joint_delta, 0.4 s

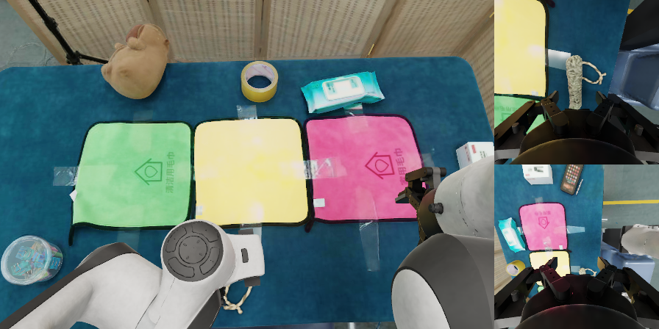R joints -1 -41 -1 -152 0 113 45, 339 -256 327, 3 1 -100, -100 2 -3, 85. L joints -10 -6 -27 -162 -8 156 8, 299 38 98, -1 0 -100, -99 -13 1, 79. Camera 261 -25 822, 34 0 -94, 0 -100 0

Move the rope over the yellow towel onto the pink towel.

L520549500496555554463501
